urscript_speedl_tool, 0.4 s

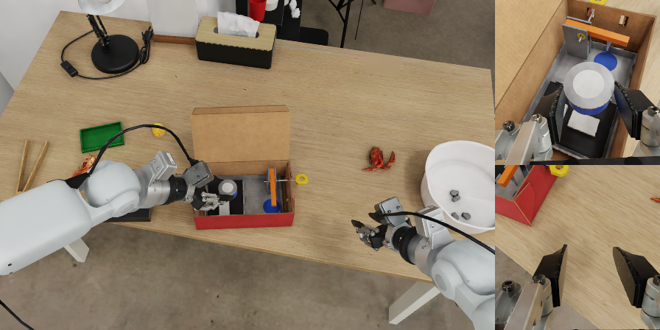R 251 896 359, -28 77 58, 91 1 42, 43. L -51 924 442, 64 70 31, 45 -2 -89, 42. Camera 1049, 0 88 48, 100 0 0

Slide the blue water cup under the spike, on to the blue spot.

speedl(in_tool([0.000, 0.000, 0.000, 0.00, 0.00, 0.00]), a=5) # right
rq_move(142) # right
speedl(in_tool([0.022, 0.044, 0.106, -0.42, -0.01, 0.41]), a=5) # left
rq_move(255) # left
